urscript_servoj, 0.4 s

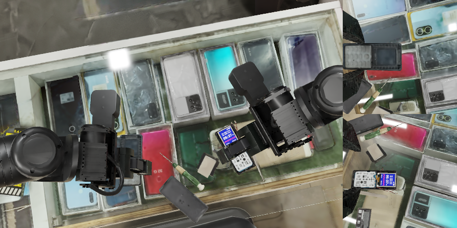R joints -88 -66 109 -125 -142 40 -50, 273 -168 84, -2 21 -98, 28 -94 -21, 64. L joints -91 47 -115 -126 152 17 59, 278 70 75, -1 -16 -99, -21 -96 16, 49. Camera 156 3 1054, 22 -5 -97, -20 -98 0
servoj([-1.5406, -1.1564, 1.9097, -2.1816, -2.4775, 0.6897, -0.8658]) # right
rq_move(81) # right
servoj([-1.5820, 0.8116, -2.0083, -2.1965, 2.6532, 0.2930, 1.0329]) # left
rq_move(124) # left

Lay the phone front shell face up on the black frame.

servoj([-1.5364, -1.2446, 1.8478, -2.0444, -2.3581, 0.8230, -0.4274]) # right
rq_move(80) # right
servoj([-1.5427, 0.9957, -1.9172, -2.1537, 2.5570, 0.4727, 0.7186]) # left
rq_move(155) # left
